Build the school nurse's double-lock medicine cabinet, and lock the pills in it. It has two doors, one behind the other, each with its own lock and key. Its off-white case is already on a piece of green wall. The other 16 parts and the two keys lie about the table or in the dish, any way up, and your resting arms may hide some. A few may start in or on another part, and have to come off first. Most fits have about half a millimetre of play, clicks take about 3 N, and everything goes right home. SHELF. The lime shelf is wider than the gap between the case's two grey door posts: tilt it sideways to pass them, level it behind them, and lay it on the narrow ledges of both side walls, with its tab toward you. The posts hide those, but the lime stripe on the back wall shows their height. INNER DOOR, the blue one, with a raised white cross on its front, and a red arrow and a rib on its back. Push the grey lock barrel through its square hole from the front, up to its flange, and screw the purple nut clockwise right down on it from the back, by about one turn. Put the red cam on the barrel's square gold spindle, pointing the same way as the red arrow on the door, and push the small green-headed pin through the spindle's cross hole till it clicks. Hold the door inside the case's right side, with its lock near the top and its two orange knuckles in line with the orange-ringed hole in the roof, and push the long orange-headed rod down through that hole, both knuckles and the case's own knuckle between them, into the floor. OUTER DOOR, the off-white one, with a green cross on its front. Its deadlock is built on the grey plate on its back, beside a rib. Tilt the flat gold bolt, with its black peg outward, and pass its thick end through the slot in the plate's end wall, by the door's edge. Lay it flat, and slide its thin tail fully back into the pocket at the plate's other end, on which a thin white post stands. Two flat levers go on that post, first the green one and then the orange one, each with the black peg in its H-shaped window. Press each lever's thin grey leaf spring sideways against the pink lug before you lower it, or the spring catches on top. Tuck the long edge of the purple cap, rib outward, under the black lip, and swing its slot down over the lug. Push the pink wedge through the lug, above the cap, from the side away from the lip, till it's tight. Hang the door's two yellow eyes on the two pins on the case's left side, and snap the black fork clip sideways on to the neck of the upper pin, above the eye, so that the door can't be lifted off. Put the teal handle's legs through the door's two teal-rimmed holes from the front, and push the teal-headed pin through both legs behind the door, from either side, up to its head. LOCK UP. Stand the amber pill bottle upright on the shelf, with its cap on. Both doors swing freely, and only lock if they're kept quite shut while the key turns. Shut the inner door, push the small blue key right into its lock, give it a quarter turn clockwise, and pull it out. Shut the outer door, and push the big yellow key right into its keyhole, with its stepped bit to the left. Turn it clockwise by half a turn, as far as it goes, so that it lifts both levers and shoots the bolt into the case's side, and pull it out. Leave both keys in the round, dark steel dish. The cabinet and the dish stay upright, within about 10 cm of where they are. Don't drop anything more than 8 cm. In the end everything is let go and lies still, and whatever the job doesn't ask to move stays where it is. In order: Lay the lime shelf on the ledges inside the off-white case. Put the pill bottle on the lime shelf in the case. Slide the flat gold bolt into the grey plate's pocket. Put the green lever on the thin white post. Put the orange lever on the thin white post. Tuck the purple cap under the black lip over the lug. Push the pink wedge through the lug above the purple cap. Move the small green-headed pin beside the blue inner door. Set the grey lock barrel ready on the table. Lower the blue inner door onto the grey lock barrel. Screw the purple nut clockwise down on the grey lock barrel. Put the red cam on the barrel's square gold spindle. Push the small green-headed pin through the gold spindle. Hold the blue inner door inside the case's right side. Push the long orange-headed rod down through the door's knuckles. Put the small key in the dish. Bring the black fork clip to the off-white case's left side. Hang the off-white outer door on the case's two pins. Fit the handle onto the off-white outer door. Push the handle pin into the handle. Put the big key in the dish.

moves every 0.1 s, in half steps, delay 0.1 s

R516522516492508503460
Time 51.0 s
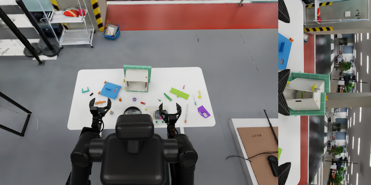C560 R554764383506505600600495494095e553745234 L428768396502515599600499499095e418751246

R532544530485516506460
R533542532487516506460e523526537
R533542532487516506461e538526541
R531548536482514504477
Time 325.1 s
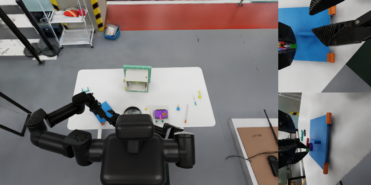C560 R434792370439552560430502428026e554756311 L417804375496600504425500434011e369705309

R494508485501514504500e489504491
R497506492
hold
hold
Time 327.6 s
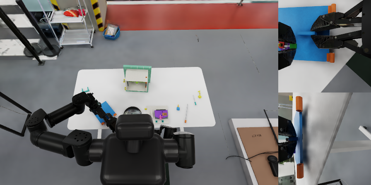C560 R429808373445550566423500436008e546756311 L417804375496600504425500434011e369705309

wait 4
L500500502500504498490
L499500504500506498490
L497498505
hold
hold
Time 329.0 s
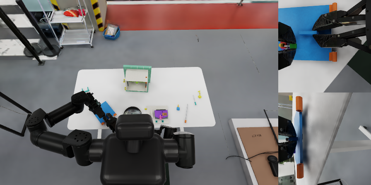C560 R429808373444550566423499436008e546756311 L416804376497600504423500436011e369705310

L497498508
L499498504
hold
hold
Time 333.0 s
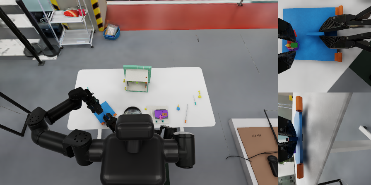C560 R429808373444550566423500436008e546756311 L414800379500600500424500434022e370704312

R502470502 L511446507494488487500
R505462507502494502493e520488529 L509460505489482481500
R505464509502488502493e532482540 L511466507489478477500
R512472512504480499493 L507470505489478477500
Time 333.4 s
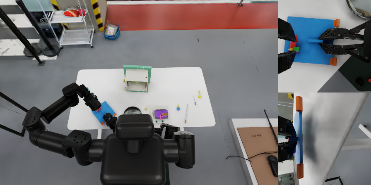C560 R430804372442551564425499434008e549755314 L417790379512599494431504427022e369701310

R511476509502472502493 L509468505487478478500
R516480514502472502493 L509474505486476476500
R516480514504472499493 L509478507486476476500
R514480512504472499493 L509486505487476478500
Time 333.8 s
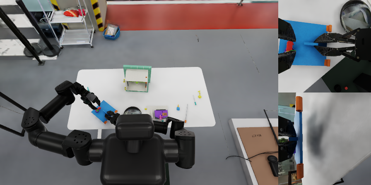C560 R432801373431551551440498420008e558750322 L420785379531594487445506416022e368701310

R516480512502474500493 L510492503487478478500
R516480512502474502493 L510500503486478476500
R516480512502472502493 L510506503486476476500
R516484514504474499493 L510508503487478480500
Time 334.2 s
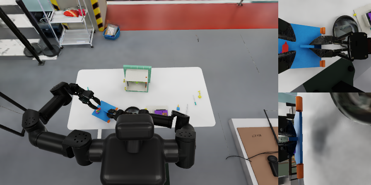C560 R435798373421550535458498409008e565744328 L422783378550585484461505408022e368702310

R514486516504480499493 L508510501489482481500
R512488512502484500493 L508508503492486485500
R512490512502484500493 L506508501490486487500
R512488514504482501493 L510506503490484483500
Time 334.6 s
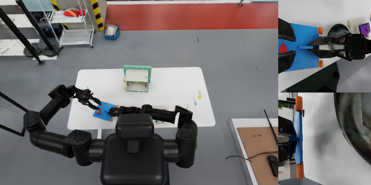C560 R437796374417550522473498404008e569739333 L424784378562577484473502404022e369704309

R512488514504484501493 L506510501490484483500
R508494511502492500493 L502508500495492493500
R503496510
R501498504
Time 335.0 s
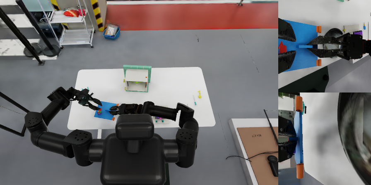C560 R439794375415550515482499402008e570736335 L426786378570570485481498402022e369706310

R499496504 L501500504
R499496504 L501500504
R499496504
R499498504
R499498504
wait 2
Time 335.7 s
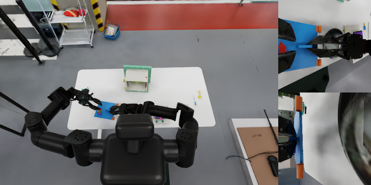C560 R439794376415550515482499402008e570736335 L426786378570570486481499402022e369706310

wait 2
L514514496
L523526493
L526528486
L521524489
L519520491
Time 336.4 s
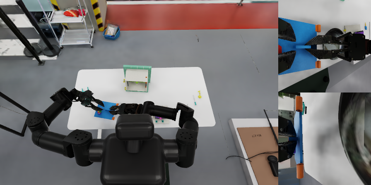C560 R439794376415550515482499402008e570736335 L429790378570571487482499402022e370707310

L517518492
L513514492
L511512492
L511512492
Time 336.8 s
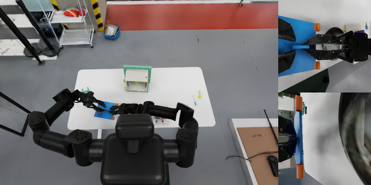C560 R439794376415550515482499402008e570736335 L432792378570571486482499402022e371708311

L513514492
L511512492
L507508493498502498478
L503504494498500498478
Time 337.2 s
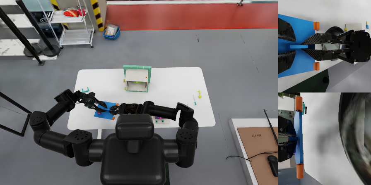C560 R439794376415550515482499402008e570736335 L434794377570570486481499402018e371709311

L501502494498500500486
L499502496498500500493
L499502496498500500493
L499502496498500500493
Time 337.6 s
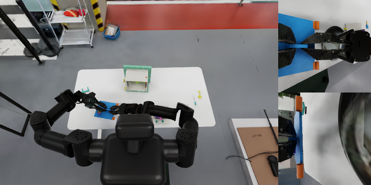C560 R439794376415550516482499402008e570736335 L434795377570570486481498402008e371710312

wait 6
R500500500500500500514
R500500500500500500511
R500500500500500500509
R502504500 L503496504
R502504500 L501496506
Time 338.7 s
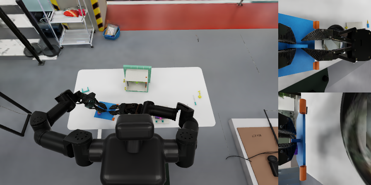C560 R438794376414549516482500402017e570736335 L434795376570570485481497402008e371710312

R502504500 L501496506
R502504498 L501498504
R502504500
hold
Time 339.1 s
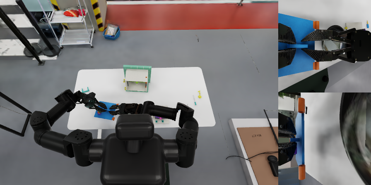C560 R439794376415550516482499402018e571735335 L434795376570570485481497402008e371710312

R527486494
R553468489
R563460485494502501512
R558458480488502504512
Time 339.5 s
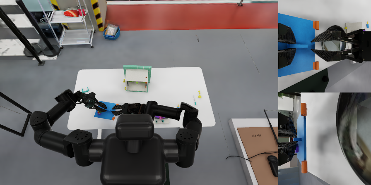C560 R446791374415550515482498402019e577734334 L434795376570570485481498402008e371710312

R535472487492500503509
R522490485483500506500
R522498471469502508500
R531504474463506507500
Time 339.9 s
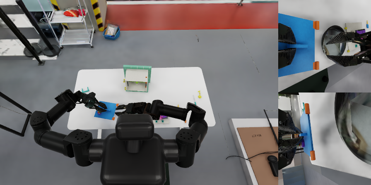C560 R453786370413549509482485403029e585731332 L434795376570570485481498402008e371710312

R531504474463504509500
R531504475463504509500
R531504475463506509500
R531500475463506509500
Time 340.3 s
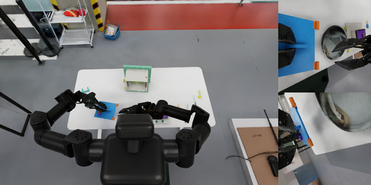C560 R458786363410543498481458411029e589731328 L434795376570570485481498402008e371710312

R533502475463506509500
R531498479463506511500
R531498479463506511500
R532496481465506511500
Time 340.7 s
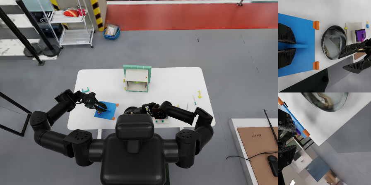C560 R464785358407534490483433427029e593732324 L434795376570570485481498402008e371710312

R531494479465506511500
R532492481463506513500
R532492483463508513500
R532492485463508513500
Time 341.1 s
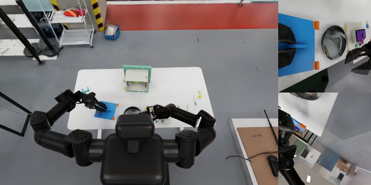C560 R470783353403522487488415448029e596732320 L434795376570570485481498402008e371710312

R532490485465508513500
R535490489465510513500
R535488489466510515500
R535488491466510515500
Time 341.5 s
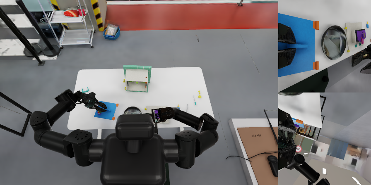C560 R476780350401508488496404473029e599732316 L434795376570570485481498402008e371710312

R535488493466510515500
R538488495466510515500
R538488495466510515500
R538490499466512515500
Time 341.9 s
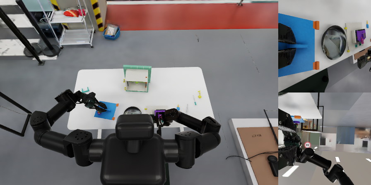C560 R483776348400493495507400498029e602732311 L434795376570570485481498402008e371710312

R538490499466512515500e512506468
R540490500468514515500e511504466
R543488504468516517500
R543490504468514517500
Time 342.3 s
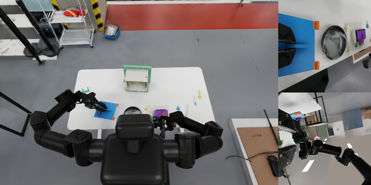C560 R491772348402481507520404521029e605733305 L434795376570570485481498402008e371710312

R543492504468514515500
R545494506468516515500
R545494506468516515500
R547498506468516515500
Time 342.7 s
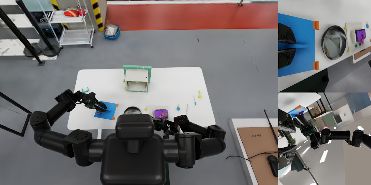C560 R500769350407473524534415539029e607732301 L434795376570570485481498402008e371710312

R549498507470518516500
R550502509470520514500
R550502509470520514500
R551498507470520514500
